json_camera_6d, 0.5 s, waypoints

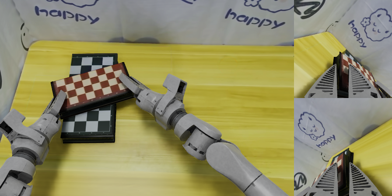R -63 -61 944, -61 -49 63, 62 20 76, 34. L -274 2 903, 9 -60 80, 70 -54 -48, 34. Camera 861, 0 -51 -86
{"right": {"position": [-0.063, -0.061, 0.944], "rotation": [0.496, -0.848, -0.186, 0.622, 0.198, 0.758], "gripper": 0.034}, "left": {"position": [-0.274, 0.002, 0.903], "rotation": [-0.712, -0.599, -0.366, 0.696, -0.535, -0.479], "gripper": 0.034}}

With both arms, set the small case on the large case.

{"right": {"position": [-0.062, -0.060, 0.941], "rotation": [0.493, -0.851, -0.180, 0.618, 0.197, 0.761], "gripper": 0.050}, "left": {"position": [-0.277, 0.004, 0.901], "rotation": [-0.710, -0.606, -0.360, 0.697, -0.530, -0.482], "gripper": 0.050}}
